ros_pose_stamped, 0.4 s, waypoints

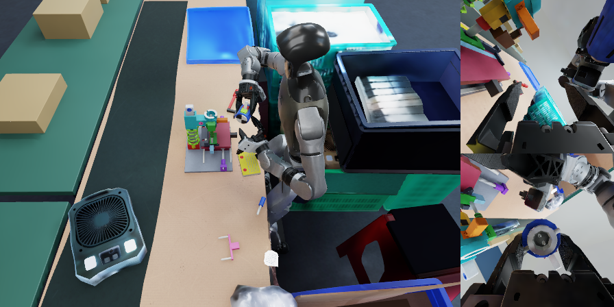R 173 -7 213, 16 87 -47, -77 41 49, 46. L 163 -41 122, 42 -88 22, -54 -5 84, 69. Camera 260 737 948, -3 -61 -79, -100 5 0
right_pose: {position: {x: 0.1734, y: -0.0068, z: 0.2128}, orientation: {x: -0.338, y: 0.789, z: 0.428, w: 0.282}}
right_gripper: {position: 0.0458}
left_pose: {position: {x: 0.1626, y: -0.0415, z: 0.1223}, orientation: {x: 0.626, y: -0.027, z: 0.368, w: 0.687}}
left_gripper: {position: 0.0693}

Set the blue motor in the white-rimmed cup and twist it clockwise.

right_pose: {position: {x: 0.1727, y: -0.0082, z: 0.2007}, orientation: {x: -0.351, y: 0.790, z: 0.410, w: 0.292}}
right_gripper: {position: 0.0013}
left_pose: {position: {x: 0.1626, y: -0.0415, z: 0.1223}, orientation: {x: 0.625, y: -0.028, z: 0.368, w: 0.688}}
left_gripper: {position: 0.0700}
